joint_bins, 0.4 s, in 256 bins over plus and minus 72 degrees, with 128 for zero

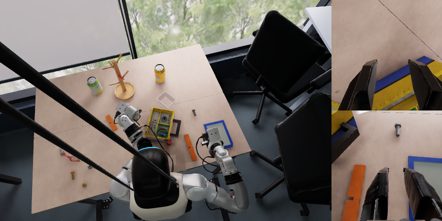R joints 27 -58 -39 -38 70 44 3, 244 -253 100, 82 18 -54, 21 -98 -1, 18. L joints -95 -19 79 15 -17 74 83, 378 92 107, 34 5 -94, 72 -66 22, 36. Camera -87 -39 1041, 46 -3 -89, -11 -99 -2

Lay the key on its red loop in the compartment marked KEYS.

128 128 128 128 128 128 128 57 141 153 134 113 139 144 107 109
